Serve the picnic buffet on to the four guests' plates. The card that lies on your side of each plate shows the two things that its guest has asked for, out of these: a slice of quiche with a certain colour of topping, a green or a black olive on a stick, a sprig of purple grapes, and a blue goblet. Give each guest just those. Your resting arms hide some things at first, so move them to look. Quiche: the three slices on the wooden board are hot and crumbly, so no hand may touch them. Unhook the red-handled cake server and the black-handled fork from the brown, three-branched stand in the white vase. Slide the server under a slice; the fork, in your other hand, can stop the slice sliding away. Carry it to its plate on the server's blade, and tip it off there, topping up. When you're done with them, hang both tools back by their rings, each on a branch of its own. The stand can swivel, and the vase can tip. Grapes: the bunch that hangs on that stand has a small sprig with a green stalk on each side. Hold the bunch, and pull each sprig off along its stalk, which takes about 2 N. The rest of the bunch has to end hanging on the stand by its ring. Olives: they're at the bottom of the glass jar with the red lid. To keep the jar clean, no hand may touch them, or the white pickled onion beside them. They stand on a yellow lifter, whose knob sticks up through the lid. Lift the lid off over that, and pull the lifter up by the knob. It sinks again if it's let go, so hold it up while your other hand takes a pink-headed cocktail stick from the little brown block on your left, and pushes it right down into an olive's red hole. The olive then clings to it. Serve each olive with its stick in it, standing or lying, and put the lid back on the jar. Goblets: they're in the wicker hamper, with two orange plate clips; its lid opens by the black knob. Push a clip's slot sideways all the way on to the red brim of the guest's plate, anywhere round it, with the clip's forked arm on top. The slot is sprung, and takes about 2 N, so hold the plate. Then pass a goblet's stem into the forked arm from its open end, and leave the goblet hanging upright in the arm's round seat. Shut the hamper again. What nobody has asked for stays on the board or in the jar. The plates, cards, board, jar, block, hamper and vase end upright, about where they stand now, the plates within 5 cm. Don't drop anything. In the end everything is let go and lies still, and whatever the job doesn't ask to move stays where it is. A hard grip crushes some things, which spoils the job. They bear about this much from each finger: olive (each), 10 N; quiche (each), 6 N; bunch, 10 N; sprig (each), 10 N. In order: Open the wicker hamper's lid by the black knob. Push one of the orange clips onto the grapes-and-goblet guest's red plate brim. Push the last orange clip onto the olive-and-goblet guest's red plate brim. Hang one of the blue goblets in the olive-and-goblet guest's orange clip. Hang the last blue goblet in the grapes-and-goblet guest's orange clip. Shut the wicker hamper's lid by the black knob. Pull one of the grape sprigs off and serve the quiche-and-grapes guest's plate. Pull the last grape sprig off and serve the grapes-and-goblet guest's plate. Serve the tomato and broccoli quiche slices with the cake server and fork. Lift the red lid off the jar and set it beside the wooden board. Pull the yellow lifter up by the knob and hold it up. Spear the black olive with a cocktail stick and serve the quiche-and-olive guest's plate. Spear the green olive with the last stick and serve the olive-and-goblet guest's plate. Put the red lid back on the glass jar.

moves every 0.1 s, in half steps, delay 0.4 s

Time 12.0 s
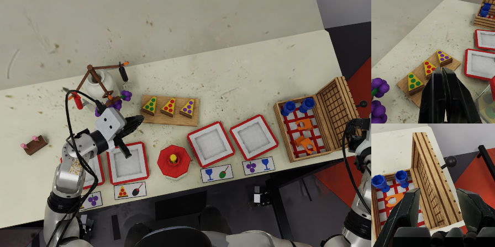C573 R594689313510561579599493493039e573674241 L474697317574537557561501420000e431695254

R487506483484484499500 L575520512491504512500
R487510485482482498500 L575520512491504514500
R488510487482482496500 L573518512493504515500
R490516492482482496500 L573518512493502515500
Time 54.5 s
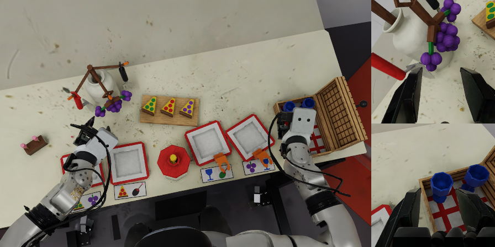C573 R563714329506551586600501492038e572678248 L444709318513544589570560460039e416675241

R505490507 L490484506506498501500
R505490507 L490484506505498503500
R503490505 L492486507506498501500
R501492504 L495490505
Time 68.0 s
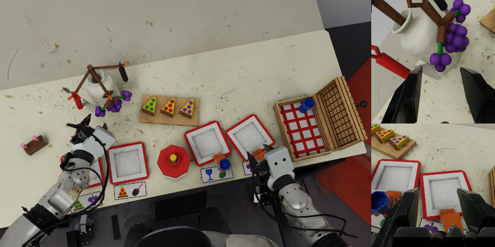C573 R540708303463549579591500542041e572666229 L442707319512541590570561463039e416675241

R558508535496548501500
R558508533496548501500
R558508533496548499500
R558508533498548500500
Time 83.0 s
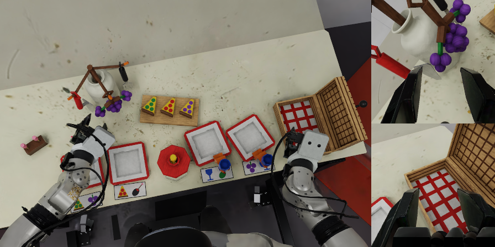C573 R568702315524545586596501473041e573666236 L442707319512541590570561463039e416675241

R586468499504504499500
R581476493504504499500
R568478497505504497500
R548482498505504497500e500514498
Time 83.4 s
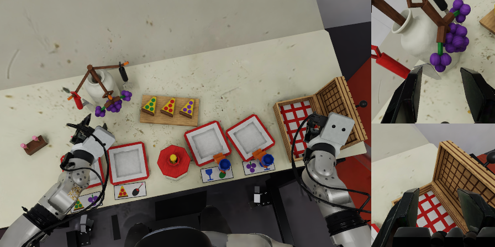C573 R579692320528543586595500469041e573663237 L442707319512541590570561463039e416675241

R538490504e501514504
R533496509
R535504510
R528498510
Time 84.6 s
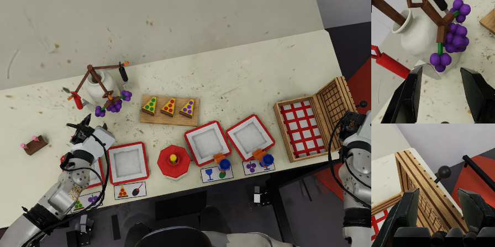C573 R597692321529543585595500468041e574665239 L442707319512541590570561463039e416675241

R507484506
R507484506
R505486505
R503490505
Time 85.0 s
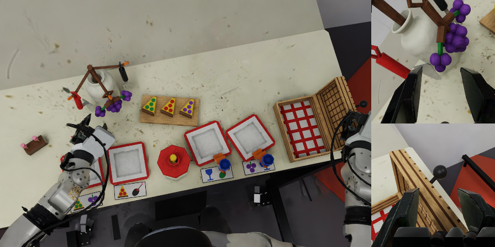C573 R599693321529543585595500467041e574665240 L442707319512541590570561463039e416675241

R502494502
hold
hold
hold
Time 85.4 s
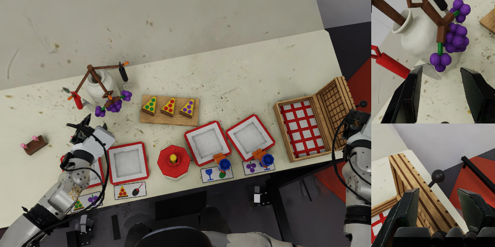C573 R599692322530542586594500467041e574664240 L442707319512541590570561463039e416675241

hold
R501502504
R504504511
R505508513
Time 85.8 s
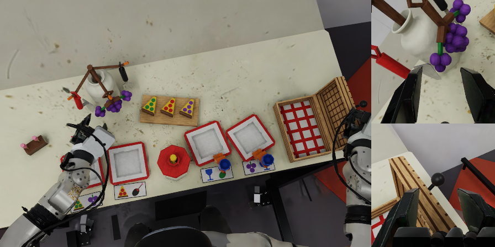C573 R599691322530541586594500467041e574664240 L442707319512541590570561463039e416675241

R506512511
R506512511
R506510510
R506512510
R508512510
R507512514
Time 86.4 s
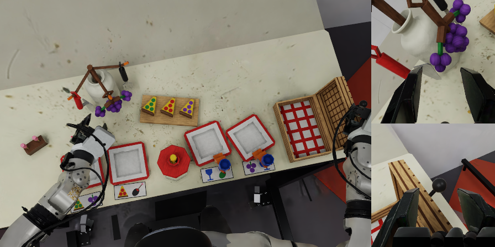C573 R600691325530541586594500467041e574664243 L442707319512541590570561463039e416675241

R508512512e499514516
R508514512e499516516
R509516506
R509520498492500498500
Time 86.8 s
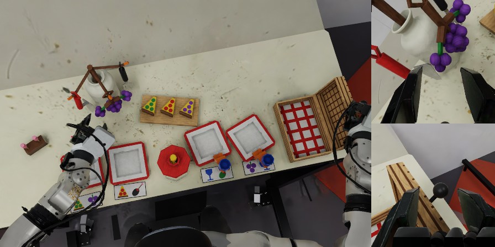C573 R601692327530541586594500467041e573664246 L442707319512541590570561463039e416675241

R502510498
R498504500
hold
hold
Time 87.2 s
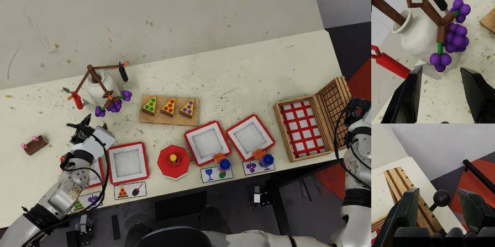C573 R602693329530540587594502467041e573666248 L442707319512541590570561463039e416675241

R500502500498500500495
R500502500498500500495
R498502500498500500494
R500500500500500500494
R500500500500500500494
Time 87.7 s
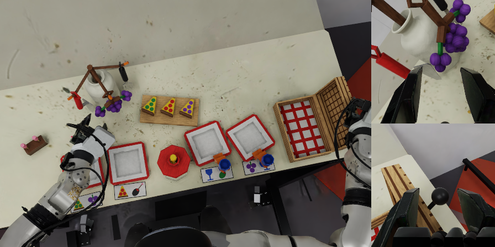C573 R602694329530541586594501467041e573666248 L442707319512541590570561463039e416675241

R500498500500500500494
R500500500500500500494
R500500500500500500494
R500498500500500500494
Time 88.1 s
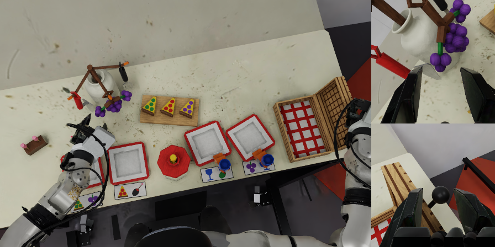C573 R602694329529542586594501467032e573666248 L442707319512541590570561463039e416675241

R500498500500500500494
R500498500500500500494
R500500500500500500494
R500500500500500500494
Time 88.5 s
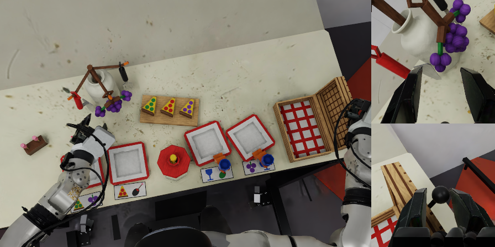C573 R602694329529542586594501467024e573666248 L442707319512541590570561463039e416675241

R500500500500500500495
R500500500500500500495
R473494494500500500507
R443486488
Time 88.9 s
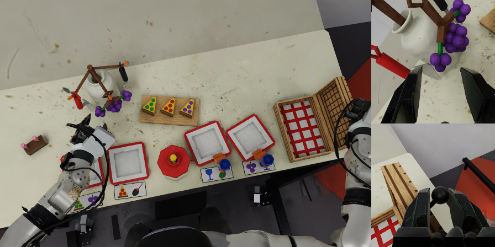C573 R602694329530542586594501467018e573666248 L442707319512541590570561463039e416675241

R429482486
R421490485
R418500484
R421504485
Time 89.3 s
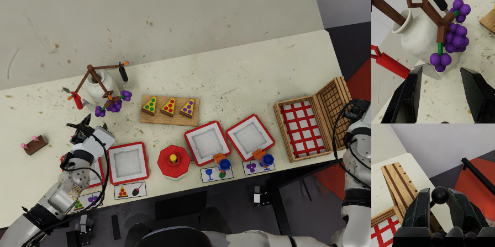C573 R600693329531542586594499467018e573666247 L442707319512541590570561463039e416675241

R422518483e499528487
R425526479e498534491
R429530480
R432542481
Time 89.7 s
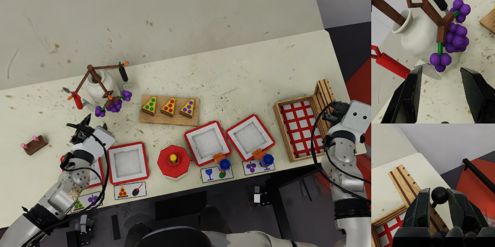C573 R588691326531541586594499466018e574666243 L442707319512541590570561463039e416675241

R434550483
R442552485
R452554485
R462552488
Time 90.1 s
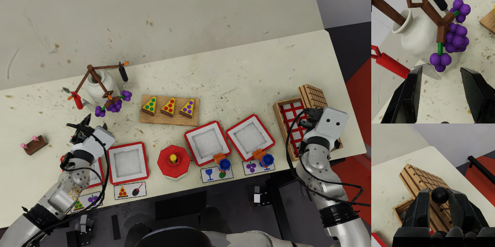C573 R575695323530541586594500467018e573671242 L442707319512541590570561463039e416675241

R468548489
R474540490
R479532491
R483528492
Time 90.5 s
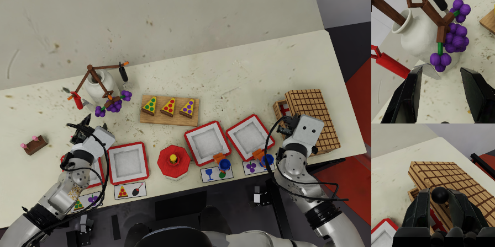C573 R566702322530541586595500467018e573675243 L442707319512541590570561463039e416675241

R487524493
R489522495
R491520496
R491520496
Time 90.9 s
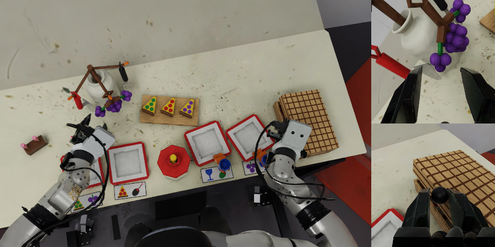C573 R562708321530541586595500467018e572680244 L442707319512541590570561463039e416675241

R491518496
R493514496
R493510496
R495506497
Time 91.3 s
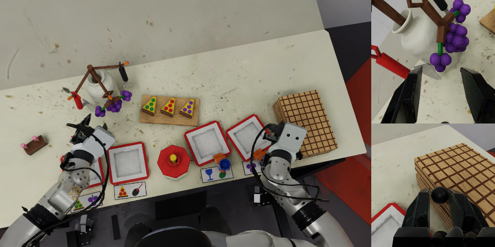C573 R560711320529542586595500468018e571682244 L442707319512541590570561463039e416675241

R495506497
R495504497
R495504497
R494504499
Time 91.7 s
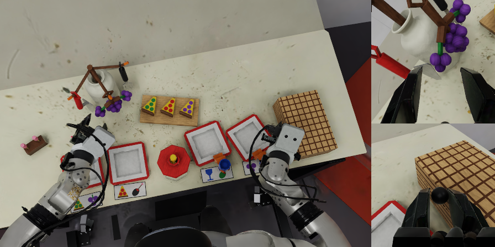C573 R560712320530541586595500468018e570684244 L442707319512541590570561463039e416675241

R496502499
hold
hold
hold
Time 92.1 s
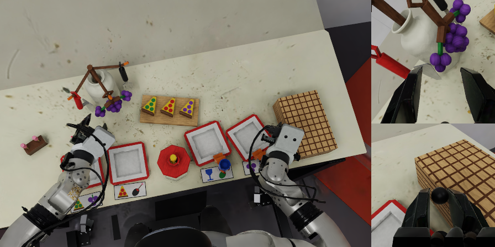C573 R560713320530541586595500467018e570684244 L442707319512541590570561463039e416675241

R498500500500500502522
R498500500500500502522
R500500500500500500514
hold
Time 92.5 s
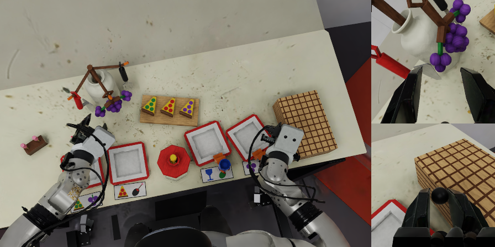C573 R560713320530541586594500467018e570684244 L442707319512541590570561463039e416675241

hold
hold
R491472486500498500495
R478446469500496500495
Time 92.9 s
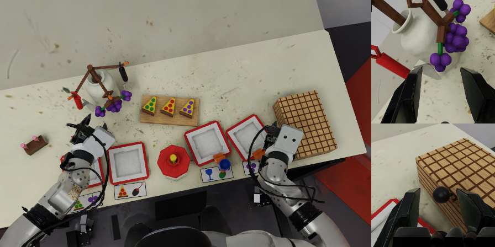C573 R559713320530542586594500467039e570684244 L442707319512541590570561463039e416675241

R449442479502482500494
R425454498505470503494
R437476507503474503494
R435486508502470502495
R426494510500466500500
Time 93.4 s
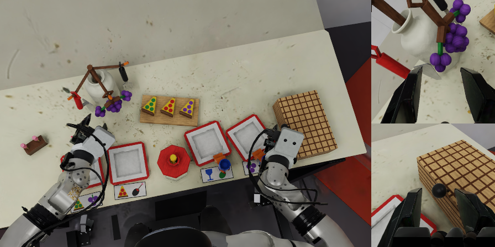C573 R557709316528543586595500470035e571681243 L442707319512541590570561463039e416675241

R437496507500472500500
R435498506500470500500
R429496507500466498500
R439496509500470498500
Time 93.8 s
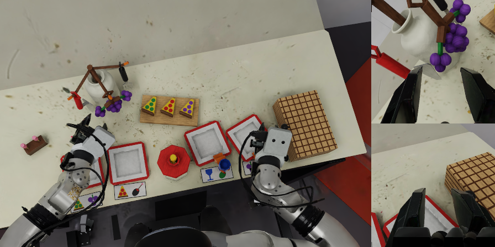C573 R546703317512540591599502486027e572679245 L442707319512541590570561463039e416675241

R437498507498470498500
R431498507500468498500
R441500506500472498500
R441504506498472500500
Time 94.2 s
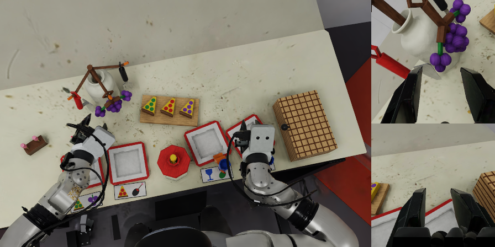C573 R534702319494539592600503505027e571680250 L442707319512541590570561463039e416675241

R434500510498468498500
R443498510500474500500
R441506506496472499500
R433502508498468500500
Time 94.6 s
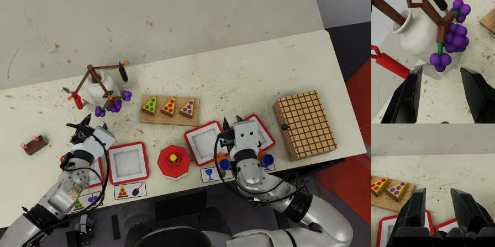C573 R522700320478538590597503523027e570681255 L442707319512541590570561463040e416675241

R443498508500472498500
R441502508498472498500
R432498510500468498500
R441496509500474498500
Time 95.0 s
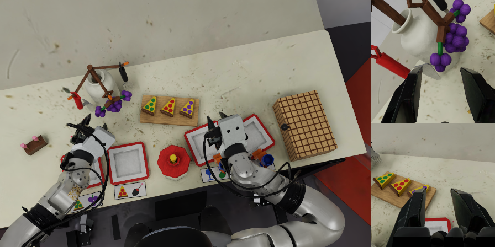C573 R511699321462536585592503540027e567683260 L442707319512541590570561463040e416675241

R443502508500472498500
R434498510500468498500
R442494512502474500500
R442496512500472498500
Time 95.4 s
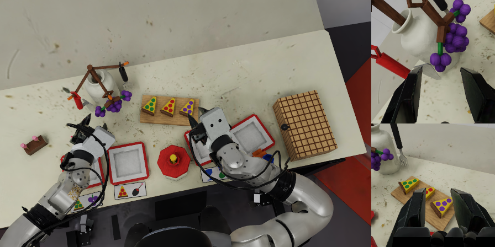C573 R499697323446535576582503557027e563685267 L442707319512541590570561463040e416675241

R434494512500468498500
R442492512502474498500
R443496510502474498500
R432492510502468500500
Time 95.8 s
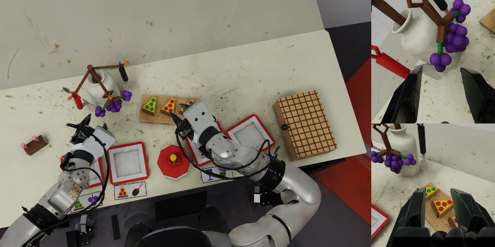C573 R488697324433535566571502570027e558686274 L442707319512541590570561463040e416675241

R440488511504472501500
R444492512502474498500
R444490512504474501500
R440484511504474501500
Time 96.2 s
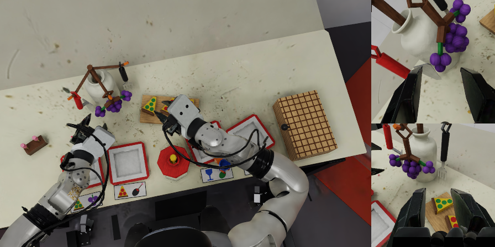C573 R477696325422535553557502582027e551686279 L442707319512541590570561463040e416675241

R465490511504484501500
R471494510502490500500
R471494510503492503500
R467492509503492503500
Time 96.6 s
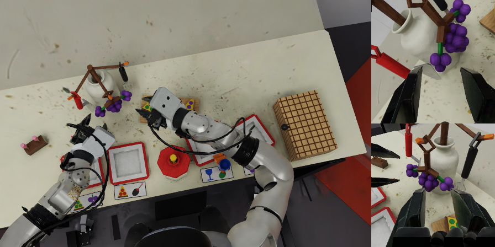C573 R467695326414534539542501591027e544685284 L442707319512541590570561463040e416675241

R475492511503494503500
R477492509
R480490508
R478488507504496501500
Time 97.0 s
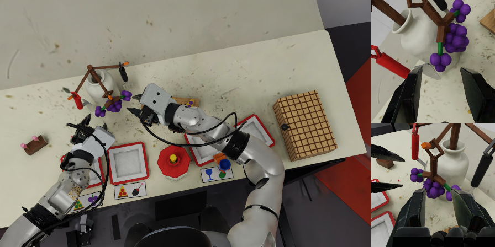C573 R462697327412535533535502594027e539684287 L442707319512541590570561463040e416675241

R478488507506494501500
R480488506505496503500
R487486505
R491482502
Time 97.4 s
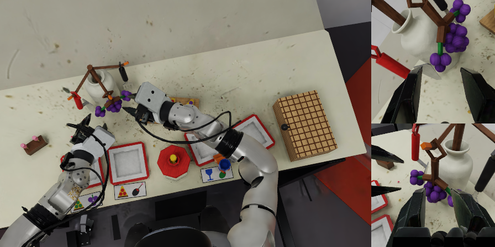C573 R459698328411535531533502594027e536685287 L442707319512541590570561463040e416675241

R493484503
R494482501
R493482503
R494486501
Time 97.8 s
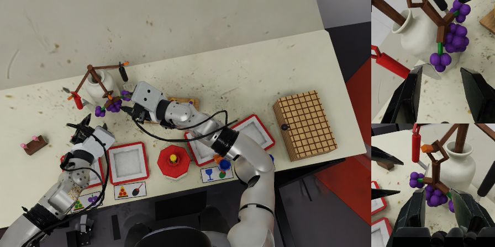C573 R457699328411534530532501595027e534685288 L442707319512541590570561463040e416675241

R496490501
R498496500
hold
hold
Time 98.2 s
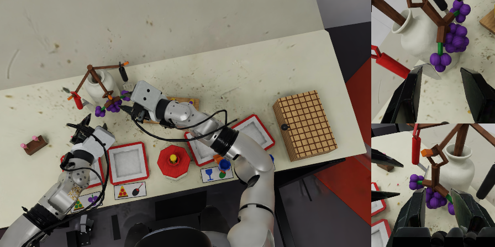C573 R456697329411534530532500595027e534684288 L442707319512541590570561463040e416675241

hold
R494500501 L501502504
R489502504 L502504511
R487506505 L501508515
R487510505 L499510516
R487510505 L499510516500502502500
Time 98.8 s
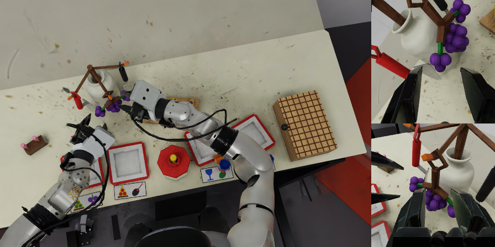C573 R456697329410533530532500595027e533684288 L442707319512541590570561463040e416675241

R487508505500502498500 L499508516
R487510505 L499508516
R487510505 L501506515
R487510505 L500506516
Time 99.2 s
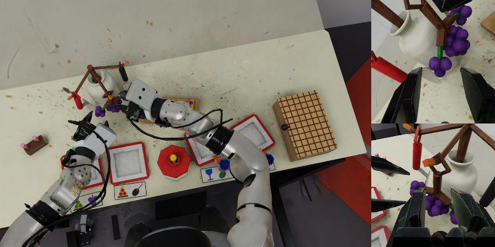C573 R453697329410532530531500595027e531684288 L443708322512541590570561463040e417677243

R489508506 L500506516
R487508505 L500508516
R487508505 L500506516
R489508504498500498500 L501504513500502502500
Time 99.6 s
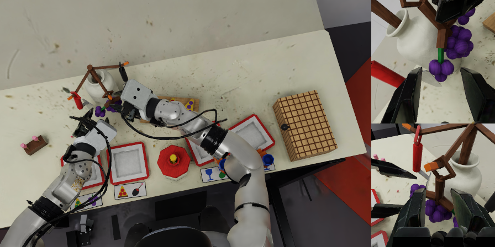C573 R450698329410533530532501595027e528684289 L442709324513542590570561462040e418678245

R495506503 L500502508
R500506502
R500504500
R498504498 L503498503
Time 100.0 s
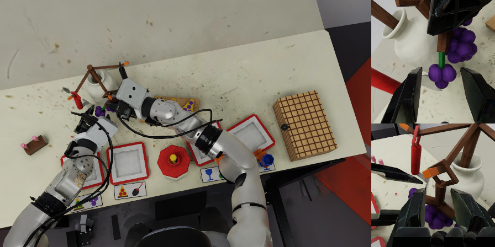C573 R448699330411533530532501595027e525684289 L443711327513542590570561462040e419679247

L503498503
hold
hold
hold
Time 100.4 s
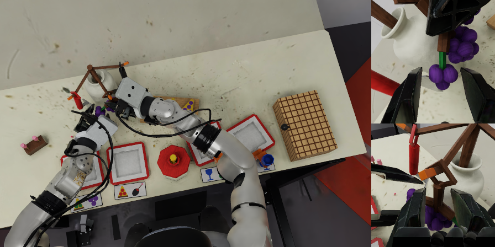C573 R448700331411533531533501594027e524684289 L442711327513542590569561461040e419680247

hold
R500500500500500500495 L500498500500500500495
R500500500500500500495 L500500500500500500495
R500500500500500500495 L500500500500500500495
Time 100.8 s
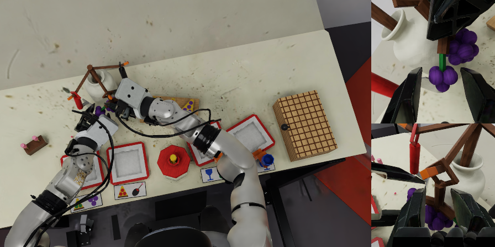C573 R448700331411534530533501595027e524684289 L443711328513542590569561461040e419680248

R500500500500500500495 L500500500500500500495
R500500500500500500495 L500500500500500500495
R500500500500500500495 L500500500500500500495
R500500500500500500495 L500500500500500500495
R500500500500500500495 L500500500500500500495
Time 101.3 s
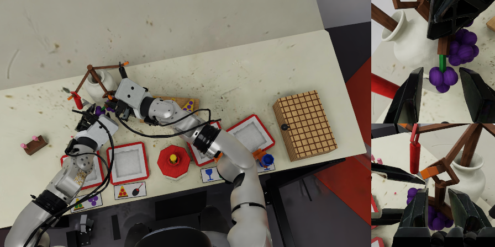C573 R448700331411534530532501595021e524684289 L443711328513542590569561461036e419680248

R500500500500500500495 L500500500500500500495
L500500500500500500495
L500500500500500500495
L500500500500500500495
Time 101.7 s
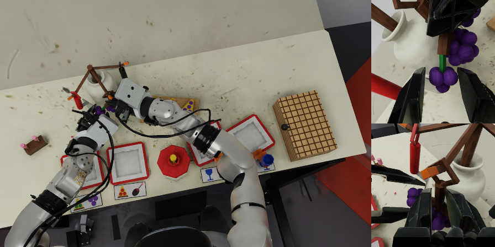C573 R448700331411534530532501595014e524684289 L443711328513542590569561461032e419680248

hold
hold
hold
L493502494502500498508
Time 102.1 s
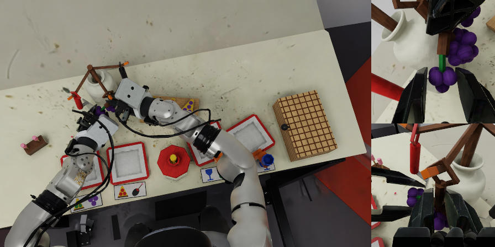C573 R448700331411534530532501595011e524684289 L443711328513542590569561461028e419680248

L486504491503500497500
L480506487503500495500
L478508487
R503500505 L478510489
R505500505 L478510489
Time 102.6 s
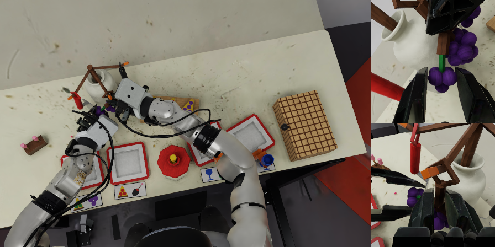C573 R447700330411534530532501595011e524684289 L443711327514541590569561462027e419680247

L484506490
L484508490
L485506493
L489504495
